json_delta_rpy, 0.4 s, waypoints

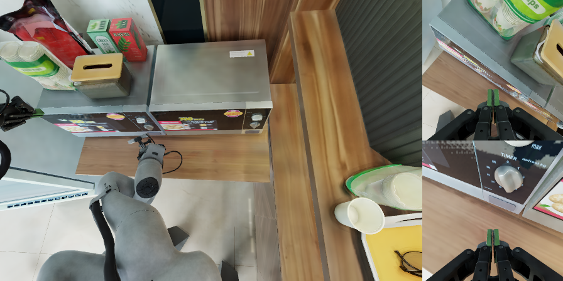R 404 431 108, 36 59 -72, 86 -51 1, 1. L 273 676 428, 48 19 -86, 85 -33 40, 0. Camera 366 -9 956, 24 25 -94, 55 -83 -8

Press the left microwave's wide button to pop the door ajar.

{"right": {"position": {"x": 51.3, "y": 39.0, "z": -46.4}, "rotation": {"roll": 8.0, "pitch": -4.0, "yaw": -1.4}}, "left": {"position": {"x": -0.2, "y": -0.1, "z": 0.4}}}
